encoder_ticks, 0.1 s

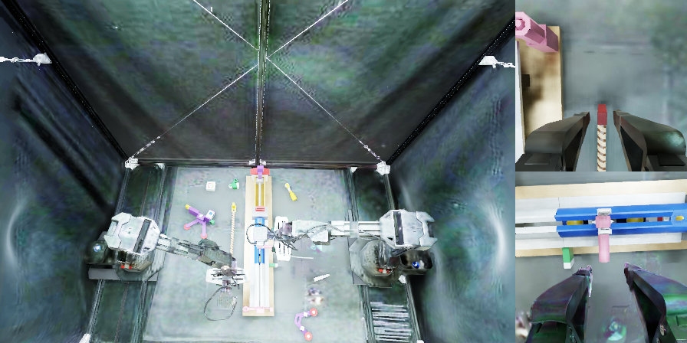R joints -6 0 21 2 48 -7, 33 -65 140, 0 29 -96, 100 2 0, 30. L joints -8 14 21 -18 53 91, -100 101 38, -26 0 -97, -1 100 0, 26. Camera -208 17 1216, 45 -1 -89, 2 -100 2
1977,2052,2291,2076,2596,1967,30,1952,2205,2293,1842,2647,3083,26

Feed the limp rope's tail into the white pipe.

1977,2052,2291,2076,2596,1967,31,1952,2205,2293,1842,2647,3083,0
